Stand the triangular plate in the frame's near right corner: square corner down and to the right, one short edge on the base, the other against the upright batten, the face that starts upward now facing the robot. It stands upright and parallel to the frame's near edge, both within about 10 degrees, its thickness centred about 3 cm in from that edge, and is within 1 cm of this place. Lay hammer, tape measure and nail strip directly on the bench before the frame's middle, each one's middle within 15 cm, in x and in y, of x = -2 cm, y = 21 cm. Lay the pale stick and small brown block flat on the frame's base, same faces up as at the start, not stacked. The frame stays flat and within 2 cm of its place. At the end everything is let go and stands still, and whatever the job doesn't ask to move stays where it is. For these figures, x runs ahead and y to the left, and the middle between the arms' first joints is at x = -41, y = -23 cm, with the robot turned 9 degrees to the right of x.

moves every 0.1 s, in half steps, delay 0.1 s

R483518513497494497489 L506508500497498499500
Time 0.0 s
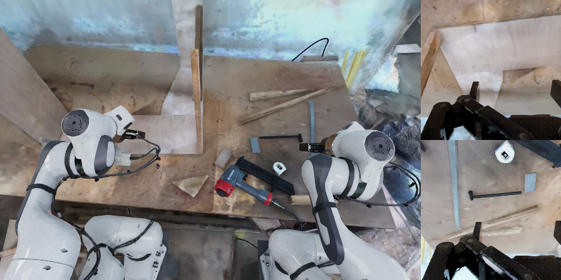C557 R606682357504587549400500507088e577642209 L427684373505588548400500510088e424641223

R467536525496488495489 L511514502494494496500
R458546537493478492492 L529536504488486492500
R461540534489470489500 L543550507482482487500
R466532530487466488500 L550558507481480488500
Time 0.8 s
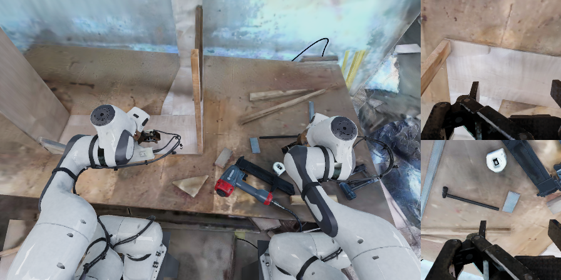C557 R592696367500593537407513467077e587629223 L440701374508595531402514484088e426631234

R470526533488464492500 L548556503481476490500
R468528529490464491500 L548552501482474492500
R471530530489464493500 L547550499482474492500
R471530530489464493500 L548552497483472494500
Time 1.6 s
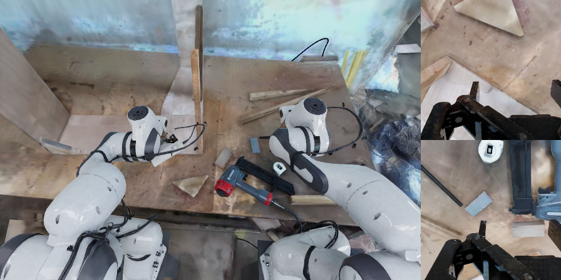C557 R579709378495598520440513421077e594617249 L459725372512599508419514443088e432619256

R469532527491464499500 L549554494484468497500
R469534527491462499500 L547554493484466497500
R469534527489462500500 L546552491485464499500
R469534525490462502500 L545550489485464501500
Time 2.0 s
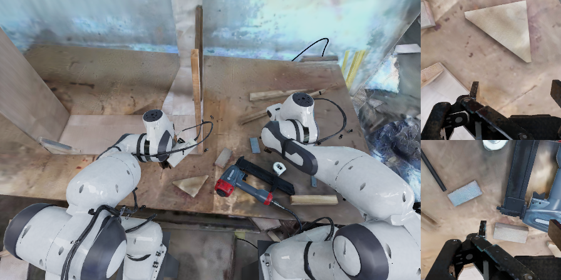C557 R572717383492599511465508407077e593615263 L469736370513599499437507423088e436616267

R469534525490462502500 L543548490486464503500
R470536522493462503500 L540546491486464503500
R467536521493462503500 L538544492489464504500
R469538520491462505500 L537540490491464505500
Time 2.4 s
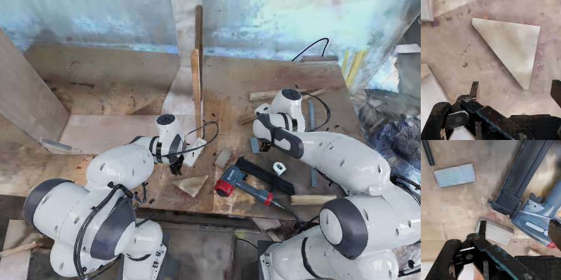C557 R565724388490599502494502400077e589615276 L477746367512599491460497408088e439615278

R471538519491462505500 L535540491491464505500
R467536521491464505500 L531534491494464507500
R465534522493464505500 L528532494494466507500
R468534523492462507500 L525526493497468508500
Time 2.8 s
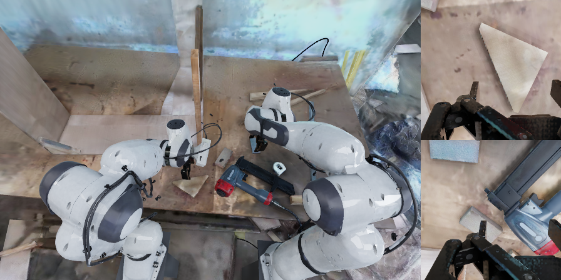C557 R559733391487599493522496403077e583616288 L484754365511599488487490401088e442615287

R468536523493462509500 L521526494498468507500
R469536525493462509500 L518524496501468508500
R467534525493464509500 L517522494501468508500
R469532525493464511500 L515518494502466510500
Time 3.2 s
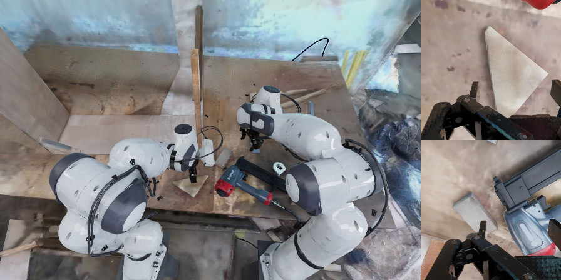C557 R552740396485598484549493413077e577621300 L488759363508599489512489401088e444615291

R469532525493464511500 L511516496504466509500
R469534525494464513500 L509514496506464511500
R467534525492464514500 L507514497508464510500
R464538529492464514500 L506510498510464509500
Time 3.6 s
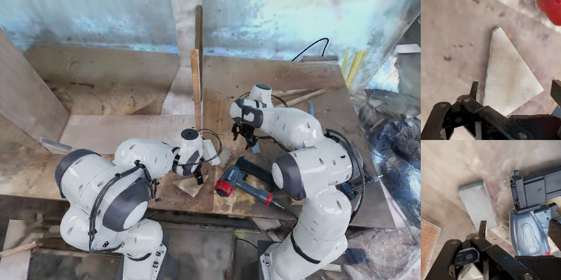C557 R546748400483595475572495430077e572627312 L490762362504600494539493408088e445615293

R464536529494468513500 L504506500511468507500
R472524521497480510500 L500502500508480505500
R481518518500490504500 L498500501503494503500
R482516515
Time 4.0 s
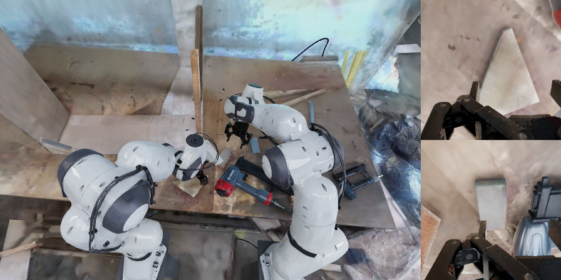C557 R539754405481593469584499445077e569635322 L491763362500600500555500417088e446616293

R480520514499496503500
R485520512
R490512512
R490506508
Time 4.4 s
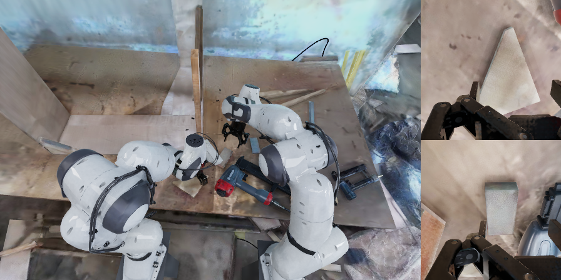C557 R536758407481593468585500447077e568638325 L491763362500600500555500417088e446616292

R489508506e509508512
R492508507e511510513
R495510508
R493512509
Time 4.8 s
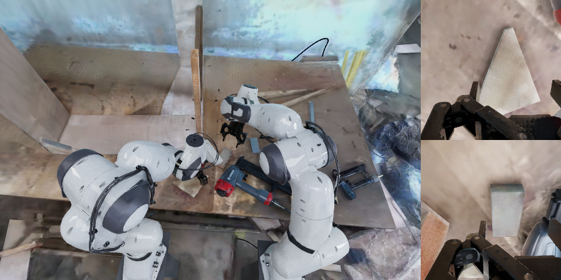C557 R535759409480593468585500447077e569640327 L491762362500600500555500417088e446616292

R491508505
R497502503 Le509500495
Le508500493
hold
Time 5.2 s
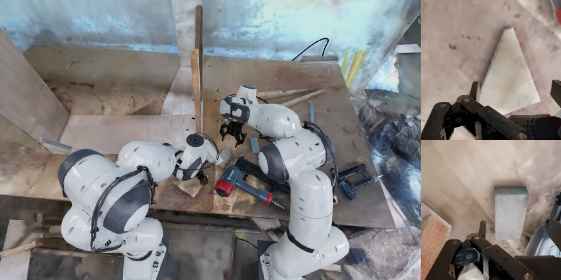C557 R533761409480593468585500448077e568641328 L491763362500600500555500417088e446616292

hold
hold
hold
hold
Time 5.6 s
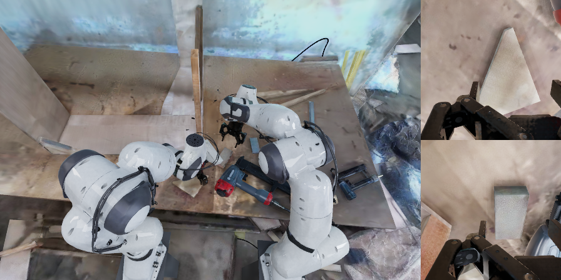C557 R533761409480593468585500447077e569641328 L491763362500600500555500417088e447616292

hold
hold
hold
hold
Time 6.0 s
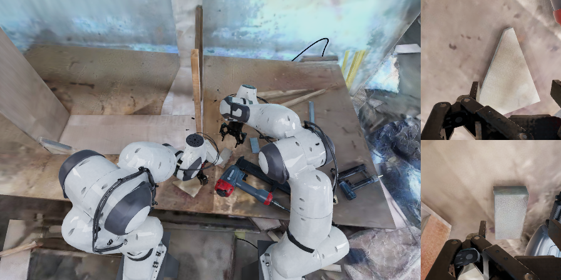C557 R534761409481593468585500447077e569641328 L491763362500600500555500417088e447616292

hold
R499508498500498500500 L499506498
R496516495 L499514498
R492542490 L499542498
R491558488 L500560500500498500500
R493548492 L503550501
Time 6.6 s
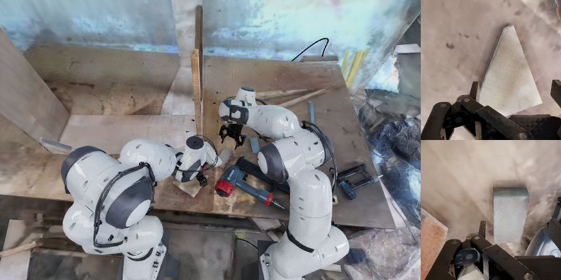C557 R533766407481593468586499448077e568642328 L490767361500600500555500417088e447616296

R494532496 L501536504
R493524498e511510513 L505526502
R494532496e512514515 L504534499
R498532501 L495540504e534516528
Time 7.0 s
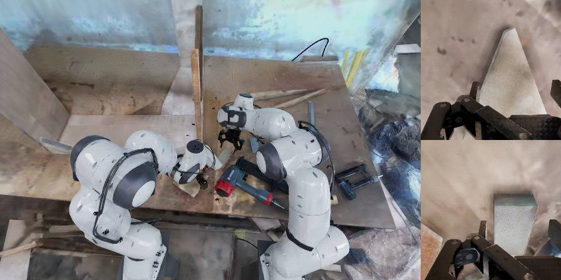C557 R532773406481593468586500448077e568644330 L491774361500600500556499417088e448619305

R498520501500498500500 L496530506
R494512500 L500512504
R496512501 L499510503
R499514503 L499516503
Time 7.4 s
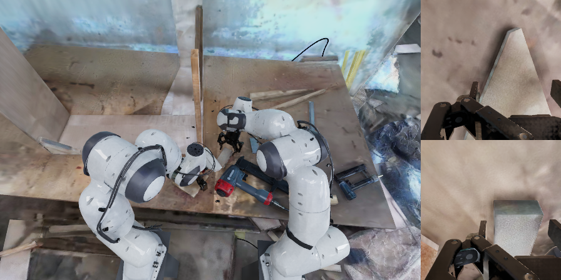C557 R531777405481593467586499449077e568646332 L491779361500600500556500417088e452621309

R498518501 L499520503
R498518501e512508510 L499518503e529510504
R498512501e516506509 L501510502e528506494
R501504502501500502460 L504506500500500500460
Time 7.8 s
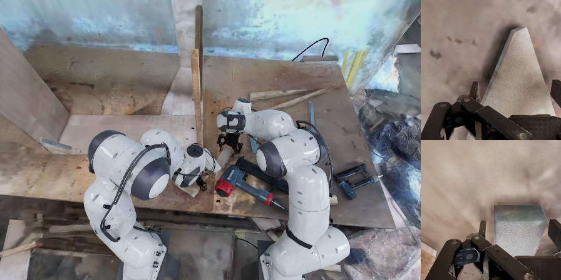C557 R531780405482593467586499449077e569647333 L490782361500600500556500417088e454622311

R499500503501500502460 L499504503500500500460
R496500501500500500460 L492502507500498500460
R498500501500500500460 L498502501500500500460
R499500503500500500460 L502502499500500500460e518502491
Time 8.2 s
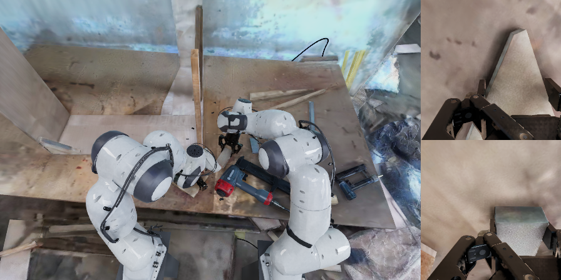C557 R531780405481593467586500449055e570647334 L490782362500600500556500417073e456622310

R501502502500500500460 L500502500500500500460e519502488
R501502502500500500460
R500502500 L497502503
L493502505
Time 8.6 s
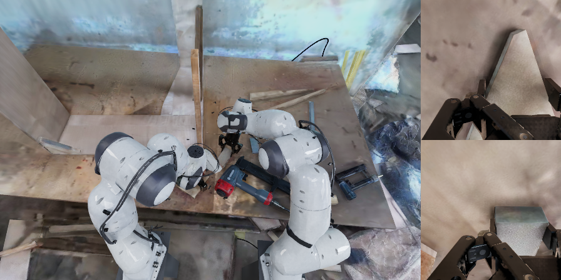C557 R531780405481593467586500449055e570647334 L491782361501600500556500417073e458622308

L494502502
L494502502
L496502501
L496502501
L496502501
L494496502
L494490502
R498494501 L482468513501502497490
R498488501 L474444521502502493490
